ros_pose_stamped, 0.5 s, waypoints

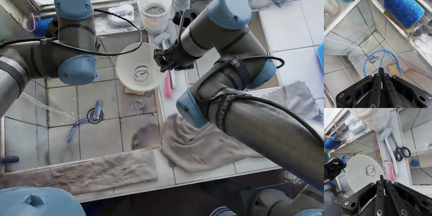R 501 -60 410, 10 38 -92, -24 -89 -40, 3. L 581 189 355, 5 23 -97, 76 -64 -11, 2. Camera 226 2 1048, 23 -5 -97, -19 -98 0
right_pose: {position: {x: 0.5010, y: -0.0603, z: 0.4097}, orientation: {x: -0.971, y: 0.130, z: -0.027, w: 0.201}}
right_gripper: {position: 0.0031}
left_pose: {position: {x: 0.5814, y: 0.1890, z: 0.3550}, orientation: {x: -0.903, y: -0.414, z: -0.068, w: 0.095}}
left_gripper: {position: 0.0019}

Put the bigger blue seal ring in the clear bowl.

right_pose: {position: {x: 0.5010, y: -0.0601, z: 0.4100}, orientation: {x: -0.971, y: 0.130, z: -0.027, w: 0.201}}
right_gripper: {position: 0.0002}
left_pose: {position: {x: 0.5271, y: 0.0790, z: 0.4934}, orientation: {x: -0.917, y: -0.395, z: -0.001, w: 0.057}}
left_gripper: {position: 0.0000}
